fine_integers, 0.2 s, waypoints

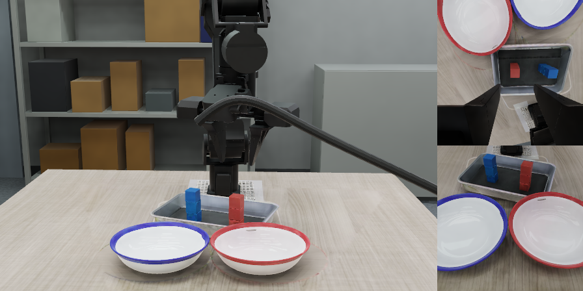R 187 28 129, -3 0 -100, -35 -94 1, 47. Camera 1031 36 342, -97 -4 -23, -5 100 0
18695,2753,12891,30882,-5630,-407,4653

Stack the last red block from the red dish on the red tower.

done
